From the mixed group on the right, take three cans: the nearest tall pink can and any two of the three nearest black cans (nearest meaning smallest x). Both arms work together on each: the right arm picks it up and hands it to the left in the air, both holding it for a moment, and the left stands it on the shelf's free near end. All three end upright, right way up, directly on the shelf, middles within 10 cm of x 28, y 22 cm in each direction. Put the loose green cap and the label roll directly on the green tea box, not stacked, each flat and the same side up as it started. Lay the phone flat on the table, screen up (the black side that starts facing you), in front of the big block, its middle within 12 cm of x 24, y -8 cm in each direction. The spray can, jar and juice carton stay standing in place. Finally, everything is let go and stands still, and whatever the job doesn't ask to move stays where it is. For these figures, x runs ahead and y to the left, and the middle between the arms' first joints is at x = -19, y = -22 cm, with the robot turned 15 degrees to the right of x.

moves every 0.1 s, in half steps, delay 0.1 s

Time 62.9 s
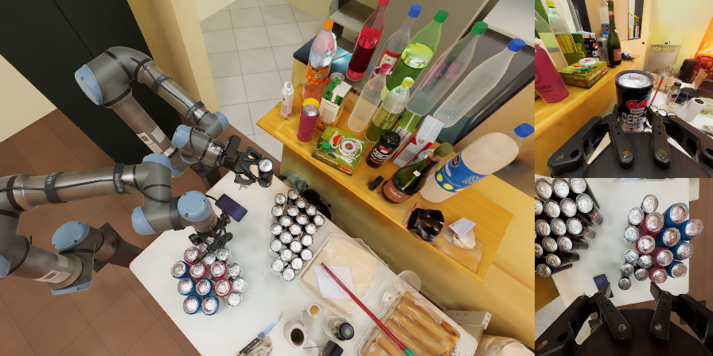C563 R452732311500600500417500445077 L504691356590538479477500403053

R462616567500522500500 L539454639501462498490
R474606546500514500500 L547474642501462498490
R483592534501510498500 L549484641500464500490
R492566516 L553498638500466500490
R494552511 L552504633500466500490
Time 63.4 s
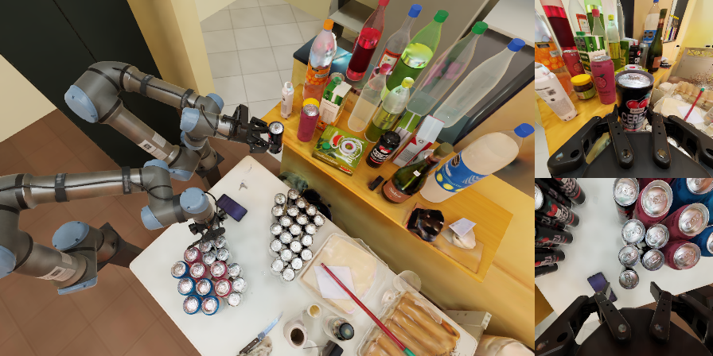C563 R446754322500600501411501455077 L515685387593537506506500400053

R497524503 L548510610500474500490
R497512501 L544516592500478500490
L536520558500490500490
L528520538500494500490
L515514516
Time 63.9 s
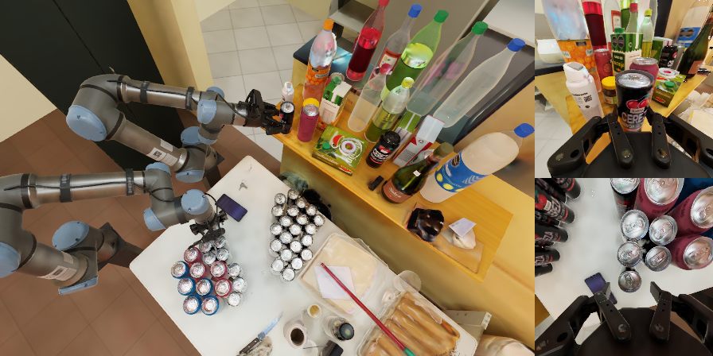C563 R446757322500600501411501455077 L524687406591537519520500402053

L506510507
L500508500
L500506500
L500506500
L499506502
L499506502
L500502500
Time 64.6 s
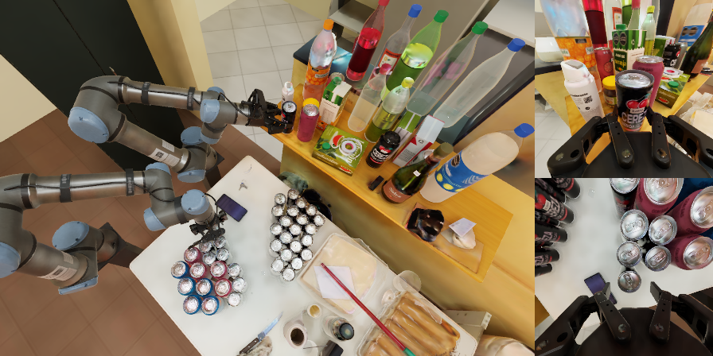C563 R446757322500600501411501455077 L525688407591537519521500402053

hold
hold
hold
hold
R500514500 L500506500
R500530500 L500512500
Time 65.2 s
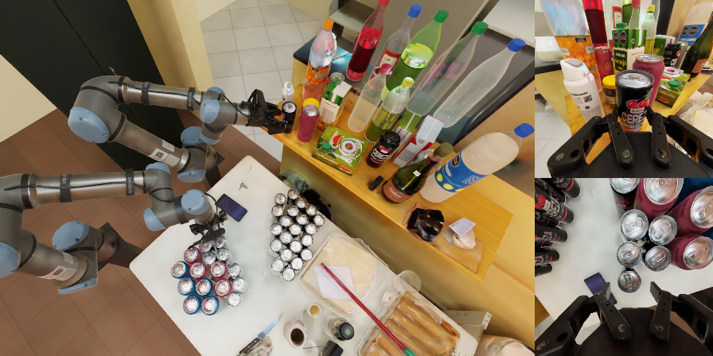C563 R446757322500600501411500455077 L525688407591537519521500402053

R502550501 L500518500
R502558501 L500522500
R503552499 L500516500
R501540498 L500510500
R501520498
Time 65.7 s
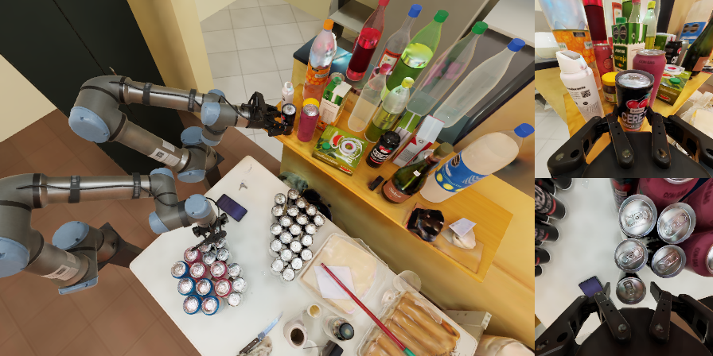C563 R446768322500600501411501455077 L525691407591537519521500402053

R500510500
hold
hold
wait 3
R500500500499498502460 L500500500500500500515
R500500500499498502460 L500500500500500500515
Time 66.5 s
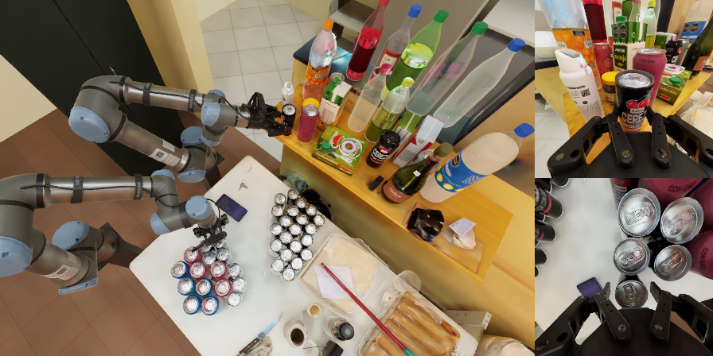C563 R446769322500600501411500455075 L525691407591537519521500402053

R500500500500500500460 L500500500500500500515
R500502500500500500460 L500500500499500502510
R500480500500500500460 L479498494499498502500
R498458499500500500460 L460494487500494500500
R500410500500500500460 L428490458501498498520
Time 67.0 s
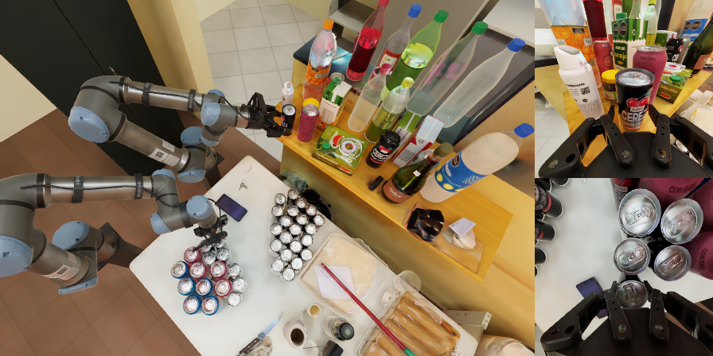C563 R446767322499600500411499454053 L522691406590537520522500402068

R502376501 L412502434502504501520
R504348501 L420522395500528500519
R502342501 L444540372500544500507
R506338496501498498490 L460554357500554500500
R512340492501496498490 L457554353500552500500
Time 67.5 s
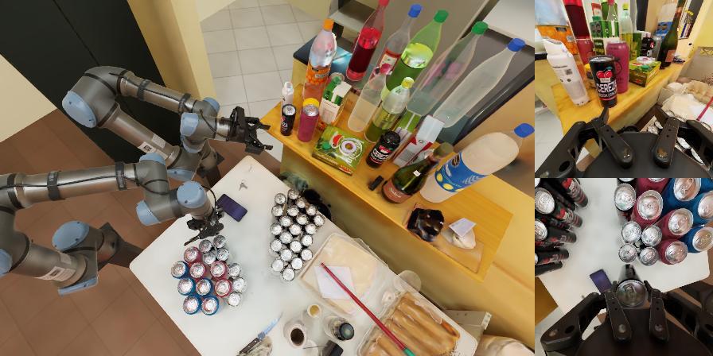C563 R446736322499600500411499454053 L507696383593537501501500400087

R549368467501478498490 L453556358500550500500
R583394446501464498490 L451556358500550500500
R622436433500452500490 L448558361502546501500
R635458438500450500490 L445558362502544501500
R645478467500458500490 L442558365500542500500
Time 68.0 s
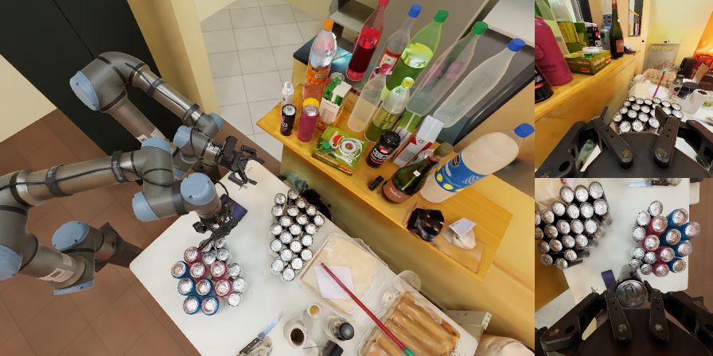C563 R465714311500600500426500433053 L496709351587537467464500407087

R646482493500466500490 L443556369500542500500
R627488527500480500490 L449550387500536500500
R606492536500488500490 L457542405502530501500
R569498537 L470528433500520500500
R549498529 L478518451500514500500
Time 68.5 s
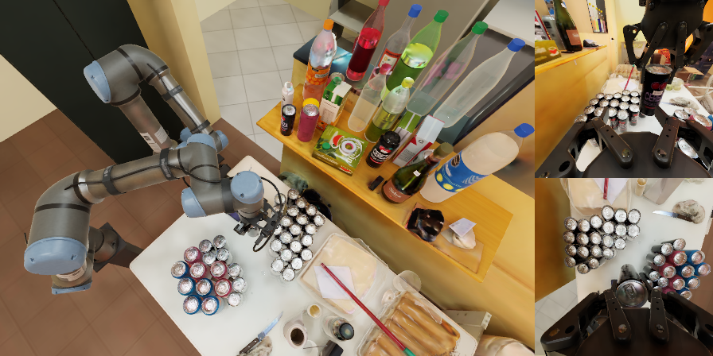C563 R492711314500600500438500421053 L485720327575538445441500419087

R522500515 L492504476499506497500
R511500506 L498498489
L503494499
L501496498
L501496498
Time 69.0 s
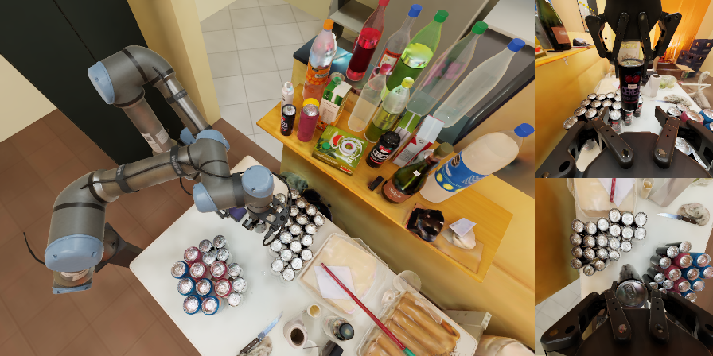C563 R495711316500600500438500421053 L484721324573537443439500421087

L501496498
L501494498
L500496500
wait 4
L516500487499500502490
L533500476499500502490
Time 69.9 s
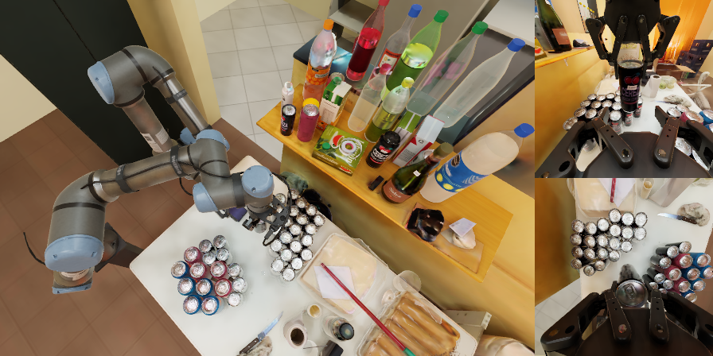C563 R495711316500600500438500421053 L484720324573537443439500421087

L554500459500500500491
L563500451
L556500455
L542500467
L519500484500500500460
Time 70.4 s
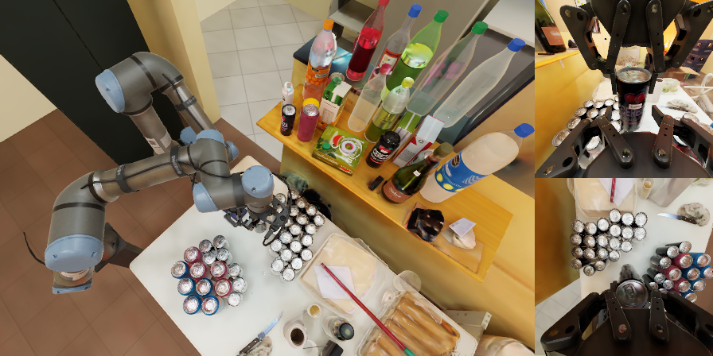C563 R495711316500600500438500421053 L496721315573537443439500421078

L509498493500500500460
R500498500 L500498500500500500460
L500498500500500500460
L502498501500500500460
L503498499500500500460
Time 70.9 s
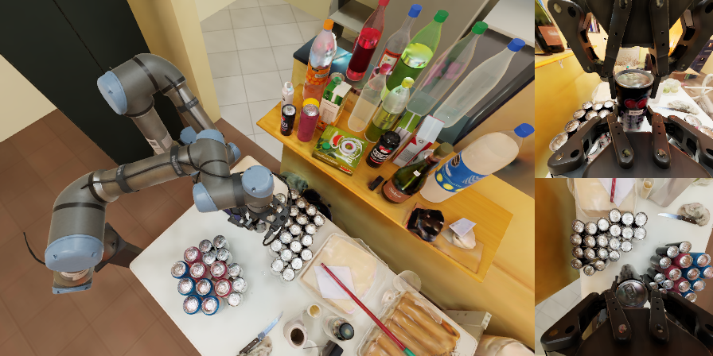C563 R495711316500600500438500421053 L497721314573537443439500421053

L503498499500500500460
L500498500
R497498501 L500498500
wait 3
R500498500500500500535
R500498500500500500535
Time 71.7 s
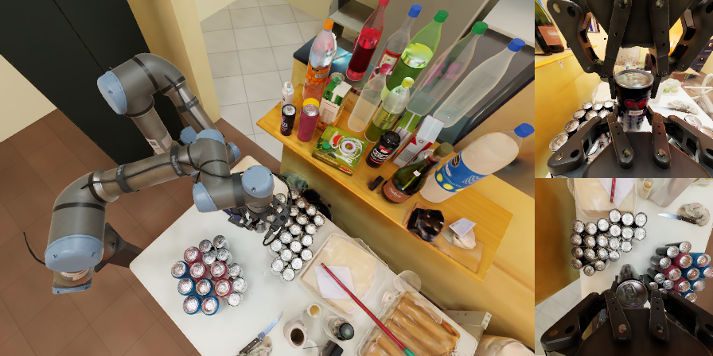C563 R495711316500600500438500421053 L497720314573538443439500421053

R500476500500500500535
R500458500500500500525
R477436481498500499512
R451432460
R412452428495500496500 L497488518500494500490
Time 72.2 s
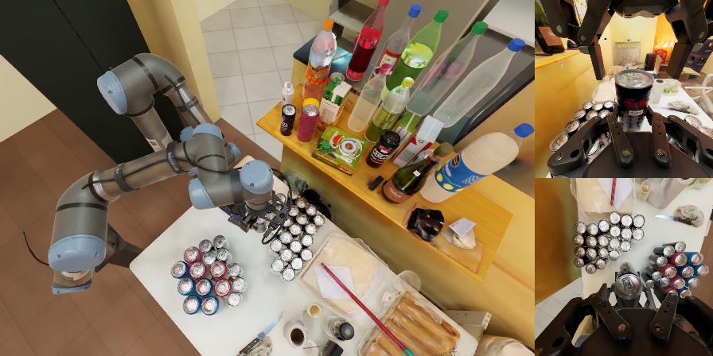C563 R491702314500600500438499421088 L497720314573537443439500421053

R393472410497500492500 L495476535500488500490
R381494401495500492500 L487450574500472500490
R385492403495500492500 L480442597501464503490
R399496417494500493500 L475424623499454502490
R414496429496500494500 L477422628500454500490
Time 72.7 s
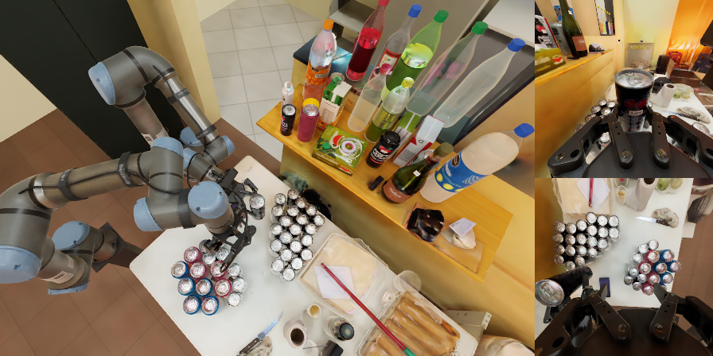C563 R466699294505600496438499421088 L495709330583538460457500410053

R442494450 L479418635500450500490
R457496462 L483418635500450500490
R481496482 L490426639500448500490
R490498492 L495430643500448500490
L505444650500446500490
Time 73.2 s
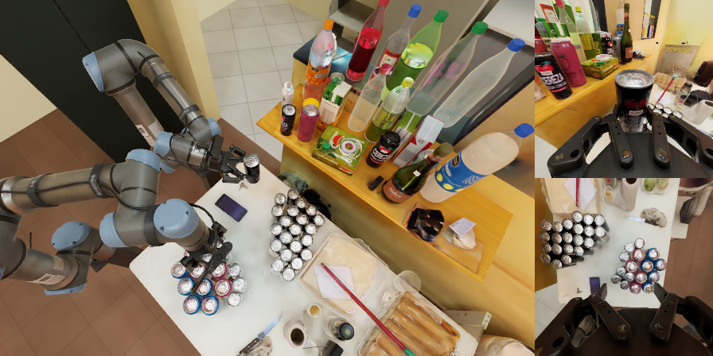C563 R458699286506600495438500421088 L491692361592538495495500400053

L513450652500446500490
L530472652500444500490
L539482652500446500490
L548498651500446500490
L550502651500448500490
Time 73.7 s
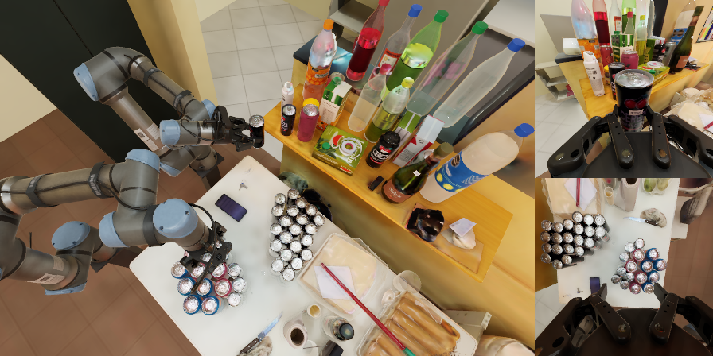C563 R458698286506600495438500421088 L498685395586538534537500407053

L550512639502454501490
L547518625502460501490
L539530590502474501490
L532534568499484502490
L524534539
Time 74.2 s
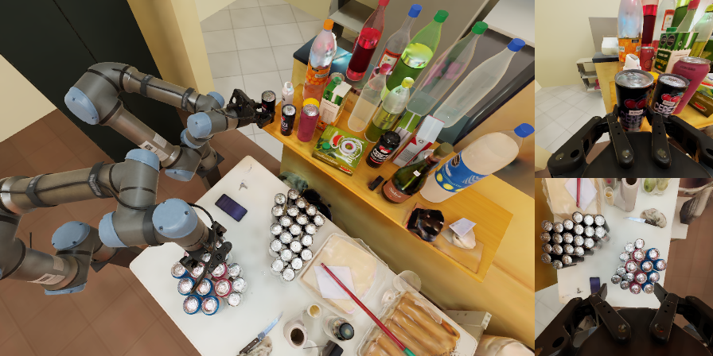C563 R458698286506600495438500421088 L507687421574537556561499421053

L519530529
L510520512
L504514506
L500508500
L500508500
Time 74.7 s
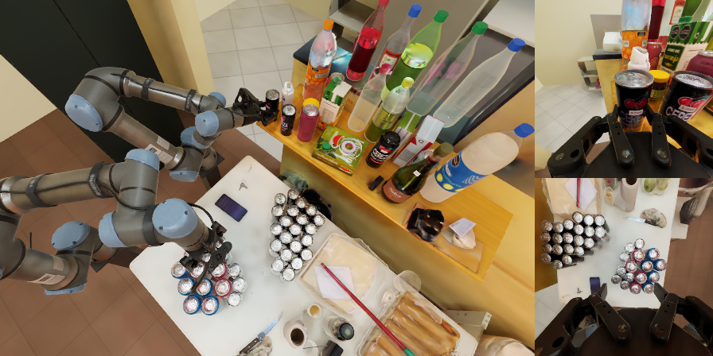C563 R458698286506600495438500421088 L510690424573538557561500421053

L500508500
L500508500
L500506500
hold
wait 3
L500500500500500500515
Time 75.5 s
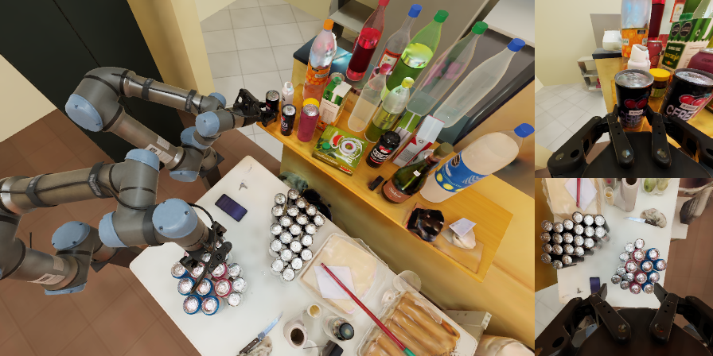C563 R458698286506600495438500421088 L510691424573538557561500421053

L500500500500500500515
L500500500500500500515
L500500500500500500510
L484498485500498500500
L468496471500496500500
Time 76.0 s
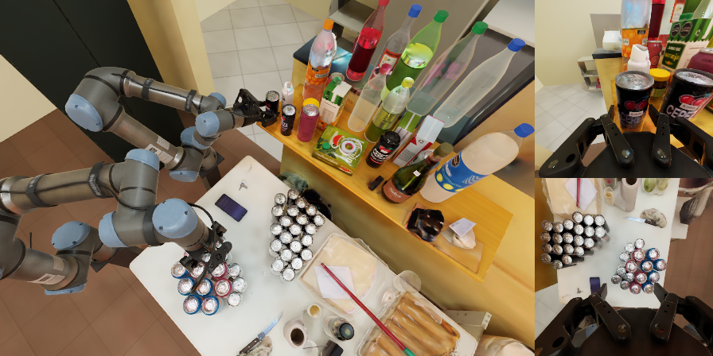C563 R458698286506600495438500421088 L509691424573538557562500421068

L439486441500492500520
L422472423498490499520
L418466418497492501519
L426466429494494504507
L446472450494496504500
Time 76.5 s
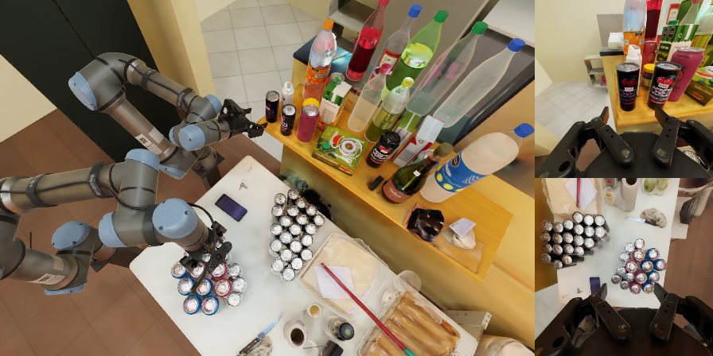C563 R458698286506600495438500421088 L494688409568540561566501425087

L461476462495498502500
L483488483
L493492491
L500496500
L500496500
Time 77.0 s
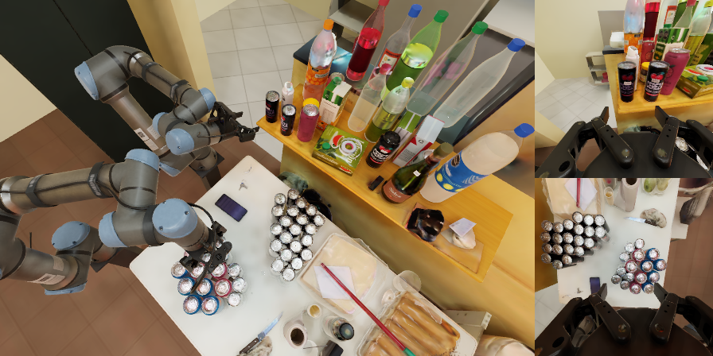C563 R458698286506600495438500421088 L489686404567542561567501426087

L502494501
L500494500
L500496500
hold
hold
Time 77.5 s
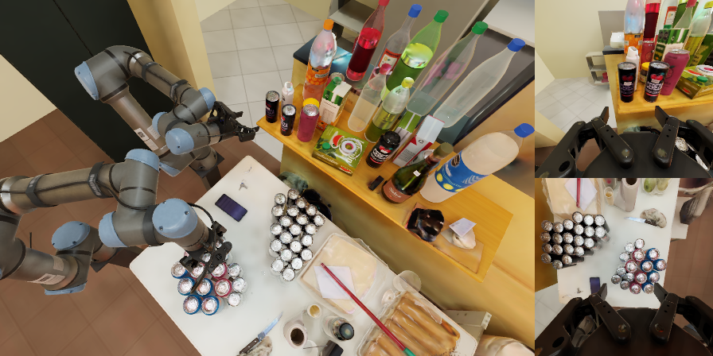C563 R458698286506600495438500421088 L489685404567542561567500426087

hold
hold
hold
hold
hold
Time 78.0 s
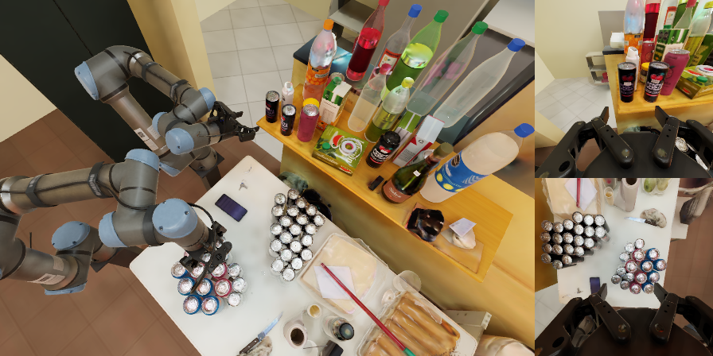C563 R458698286506600495438500421088 L489685404567542561567500426087

hold
hold
hold
hold
hold
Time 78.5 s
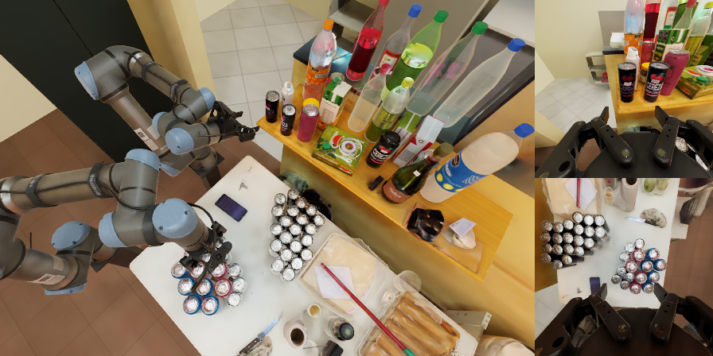C563 R458698286506600495438500421088 L489685404567542561567500426087

hold
hold
hold
hold
hold
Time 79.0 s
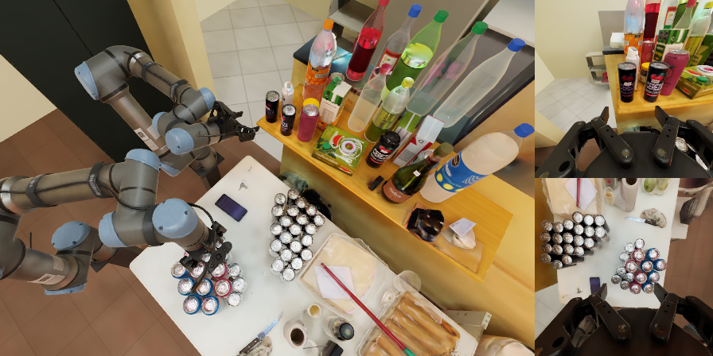C563 R458698286506600495438500421088 L489685404567542561567500426087

done
